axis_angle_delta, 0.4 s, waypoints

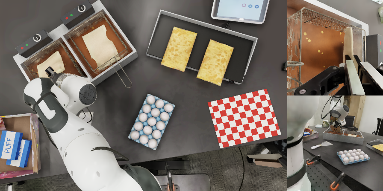R 655 447 172, 33 69 -65, 58 40 71, 10. Camera 451 -1 1072, 13 5 -99, 1 -100 -5

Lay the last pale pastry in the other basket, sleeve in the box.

position: -1.9 -1.4 2.1; rotation: -0.14 0.01 0.99 0.2; gripper: 3.0
